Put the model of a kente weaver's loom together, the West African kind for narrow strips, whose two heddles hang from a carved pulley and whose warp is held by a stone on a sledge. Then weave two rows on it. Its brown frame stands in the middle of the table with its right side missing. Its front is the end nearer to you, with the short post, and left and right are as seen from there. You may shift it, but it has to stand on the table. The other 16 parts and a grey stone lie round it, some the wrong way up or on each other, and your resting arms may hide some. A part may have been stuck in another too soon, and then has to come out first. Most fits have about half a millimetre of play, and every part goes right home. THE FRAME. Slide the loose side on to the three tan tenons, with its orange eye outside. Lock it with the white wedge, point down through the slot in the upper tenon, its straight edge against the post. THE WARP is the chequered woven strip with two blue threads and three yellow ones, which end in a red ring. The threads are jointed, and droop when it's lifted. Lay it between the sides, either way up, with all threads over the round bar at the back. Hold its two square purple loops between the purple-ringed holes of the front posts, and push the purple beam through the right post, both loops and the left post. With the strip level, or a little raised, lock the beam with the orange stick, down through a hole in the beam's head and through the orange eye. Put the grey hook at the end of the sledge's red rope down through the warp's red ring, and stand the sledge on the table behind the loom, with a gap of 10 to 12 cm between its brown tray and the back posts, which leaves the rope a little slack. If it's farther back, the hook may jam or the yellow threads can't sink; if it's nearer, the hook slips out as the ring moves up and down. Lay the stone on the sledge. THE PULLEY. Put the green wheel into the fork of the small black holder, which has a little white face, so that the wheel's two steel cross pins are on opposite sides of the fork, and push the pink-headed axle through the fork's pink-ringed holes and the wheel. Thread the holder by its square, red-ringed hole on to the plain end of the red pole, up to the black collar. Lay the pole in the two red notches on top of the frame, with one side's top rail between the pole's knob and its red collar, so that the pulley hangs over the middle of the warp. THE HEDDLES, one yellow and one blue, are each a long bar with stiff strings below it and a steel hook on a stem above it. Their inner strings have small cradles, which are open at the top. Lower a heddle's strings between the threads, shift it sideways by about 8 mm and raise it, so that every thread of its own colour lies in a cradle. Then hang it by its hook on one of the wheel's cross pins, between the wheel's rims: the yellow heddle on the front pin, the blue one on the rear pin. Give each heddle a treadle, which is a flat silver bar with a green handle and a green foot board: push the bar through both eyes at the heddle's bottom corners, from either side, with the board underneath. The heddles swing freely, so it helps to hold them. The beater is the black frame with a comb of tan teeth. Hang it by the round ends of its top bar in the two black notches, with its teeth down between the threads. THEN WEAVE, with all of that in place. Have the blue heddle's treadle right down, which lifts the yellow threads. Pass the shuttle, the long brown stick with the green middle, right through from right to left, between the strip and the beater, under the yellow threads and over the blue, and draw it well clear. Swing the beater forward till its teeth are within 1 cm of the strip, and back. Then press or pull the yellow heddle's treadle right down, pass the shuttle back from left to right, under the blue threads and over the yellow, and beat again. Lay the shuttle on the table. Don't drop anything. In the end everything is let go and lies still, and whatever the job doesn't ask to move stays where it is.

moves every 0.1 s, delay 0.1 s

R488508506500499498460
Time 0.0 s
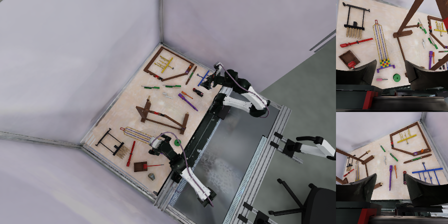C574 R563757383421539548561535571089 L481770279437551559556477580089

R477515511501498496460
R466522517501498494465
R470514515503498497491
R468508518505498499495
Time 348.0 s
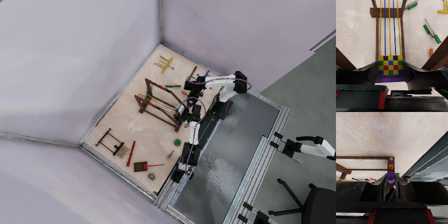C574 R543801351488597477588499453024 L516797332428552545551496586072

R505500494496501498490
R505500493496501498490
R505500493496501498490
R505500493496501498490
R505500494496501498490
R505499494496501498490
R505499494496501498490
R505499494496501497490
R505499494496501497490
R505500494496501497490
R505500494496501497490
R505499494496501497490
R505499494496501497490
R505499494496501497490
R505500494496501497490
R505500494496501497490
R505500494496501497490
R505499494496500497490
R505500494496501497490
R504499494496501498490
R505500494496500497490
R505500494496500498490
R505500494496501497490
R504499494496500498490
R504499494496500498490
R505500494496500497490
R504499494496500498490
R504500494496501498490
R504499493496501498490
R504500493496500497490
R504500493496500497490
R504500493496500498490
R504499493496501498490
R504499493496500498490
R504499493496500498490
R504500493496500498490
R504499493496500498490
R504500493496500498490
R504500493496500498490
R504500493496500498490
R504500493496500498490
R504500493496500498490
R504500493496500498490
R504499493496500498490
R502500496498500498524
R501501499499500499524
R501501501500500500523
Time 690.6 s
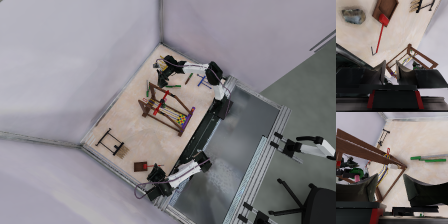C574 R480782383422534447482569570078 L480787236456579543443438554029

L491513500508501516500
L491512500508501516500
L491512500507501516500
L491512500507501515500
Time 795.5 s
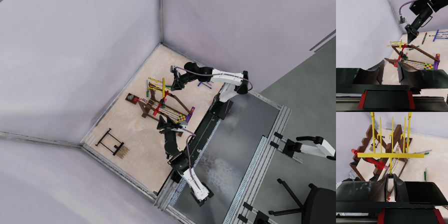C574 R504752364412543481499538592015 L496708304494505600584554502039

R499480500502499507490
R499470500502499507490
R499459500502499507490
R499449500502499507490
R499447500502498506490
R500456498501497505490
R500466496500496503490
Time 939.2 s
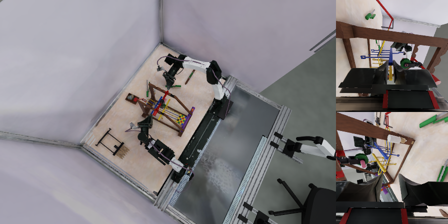C574 R498783380443551435502580560049 L467791329502501600489401501012

L497516500496497498490
L497516500496497498490
L498512499496497499490
L498509499496497499490
L499505499497497500490
L500502498497497501490
L500499498498497502490
L501496497498497503490
L501492497499497504490
L502489497500497505490
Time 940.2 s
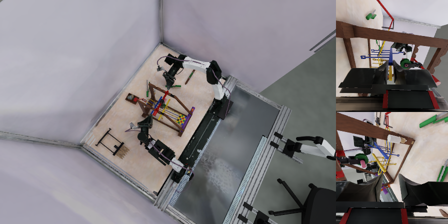C574 R498783380443551435502580560049 L467791329501503600488401503012

L503487497501498504490
L504485497502499505490
L505485497503500505490
L505486497503500505490
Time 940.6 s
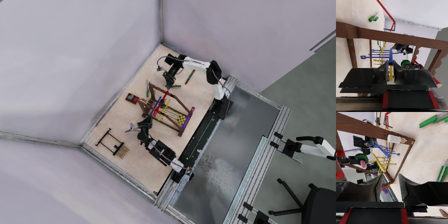C574 R498783380443551435502580560049 L466792329498505600488401505012

L505486497503500505490
L505486497503500505490
L505486497503500505490
L505486497503500504490
L505486497503500504490
L504487497503500504490
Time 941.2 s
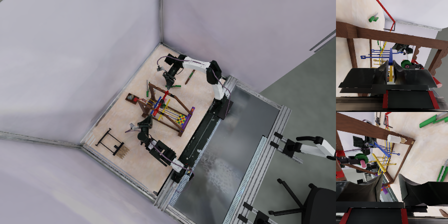C574 R498783380443551435502580560049 L466792328498505600489401505012

L503489498503500504490
L503490498503501504490
L503490498503501504490
L503490498503500504490
L503490498503500504490
L503490498503501504490
L503490498503501504490
L503490498503501504490
L503490498503501504490
L503490498503501504490
L503490498503501504490
L503491499502501503490
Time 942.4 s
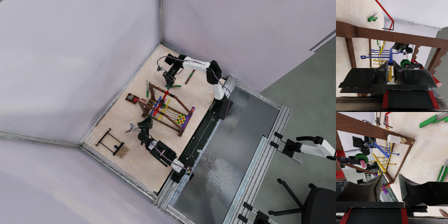C574 R498783380443551435502580560049 L467791328498504600490401504012

L502493499502501502490
L502496500
hold
hold
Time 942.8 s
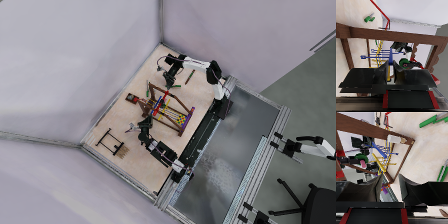C574 R498783380443551435502580560049 L467788328498502600493400502012

hold
L501502499
L501502500
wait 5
L500504500
L499506499
L499508499
L499511499
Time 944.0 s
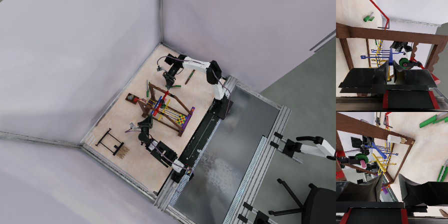C574 R498783380443551435502580560049 L467788328498501600494400501012

L499514500498500497490
L499518500497500496490
L500517500497500496490
L500514500497500497490
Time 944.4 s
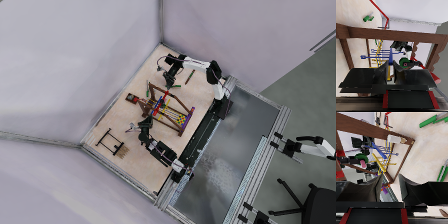C574 R498783380443551435502580560049 L467788328499501600494400501012

L500512500498500497490
L499511500498500497490
L499511500498500497490
L500511500498500497490
L499511500498500497490
L499511500498500497490
L499511500498500497490
L499511500498500497490
L499511500498500497490
L499510500498500498490
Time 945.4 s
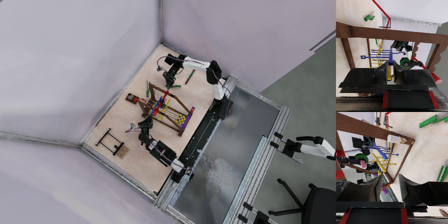C574 R498783380443551435502580560049 L468790328499502600493400502012

L499506500
hold
hold
hold
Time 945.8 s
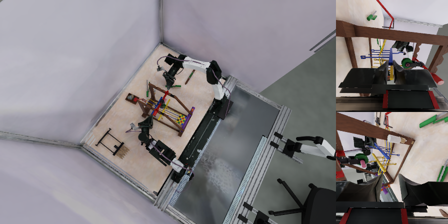C574 R498783380443551435502580560049 L468792328500503600492400503012

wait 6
L499503500499499499490
L498506501
L498508501499499498490
L497510501
L497509502499499498490
L496506502
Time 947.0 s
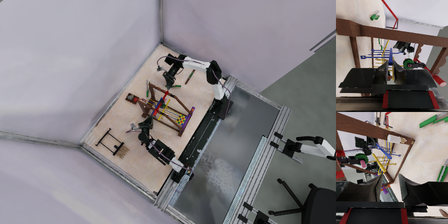C574 R498783380443551435502580560049 L468795328500505600489401505012

L497501502
L497497502
L496494502
L497494502
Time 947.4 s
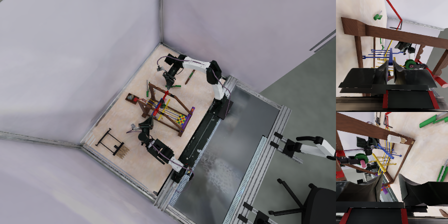C574 R498783380443551435502580560049 L468797328500506600487401506012

L497494502
L497494502
L496494502
L496494502
L497494502
L497494502
L497494502
L496494502
L497494502
L497495502
L497495502
L497495502
L497495502
